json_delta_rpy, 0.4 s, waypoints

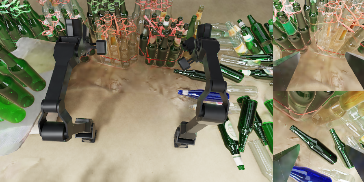R 386 -287 196, 50 -19 -84, 43 -80 43, 86. L 354 234 282, 75 1 -67, 2 -100 0, 85. Camera -174 -3 853, 47 1 -88, 5 -100 2

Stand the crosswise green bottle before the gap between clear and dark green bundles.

{"right": {"position": {"x": 4.1, "y": -35.1, "z": -50.8}, "rotation": {"roll": -11.4, "pitch": 18.2, "yaw": 14.8}}, "left": {"position": {"x": 0.0, "y": -0.2, "z": 0.0}}}
